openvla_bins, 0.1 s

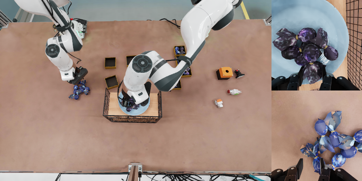R -405 -77 991, 0 35 94, -56 78 -29, 39. L -62 55 769, -24 42 87, -20 86 -47, 40. Camera 934, -2 -35 -94

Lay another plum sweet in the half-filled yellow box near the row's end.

128 128 129 128 128 128 110 130 129 128 128 128 128 115
